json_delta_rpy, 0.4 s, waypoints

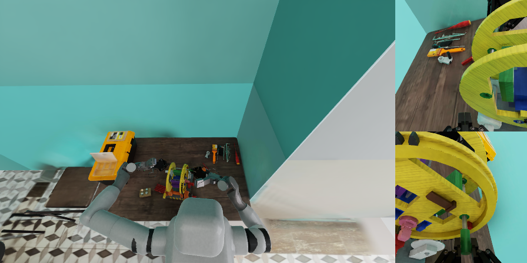R 420 47 187, 48 81 -35, 69 -10 72, 14. L 475 228 179, 27 -87 -40, -94 -15 -31, 0. Camera -48 -1 1192, 64 1 -77, 0 -100 -1

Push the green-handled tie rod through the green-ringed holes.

{"right": {"position": {"x": 1.7, "y": 7.6, "z": 0.0}, "rotation": {"roll": 0.1, "pitch": 0.0, "yaw": -0.2}, "grip": 0.00}, "left": {"position": {"x": -0.1, "y": 0.0, "z": -0.4}, "rotation": {"roll": 0.1, "pitch": 0.0, "yaw": 0.0}}}
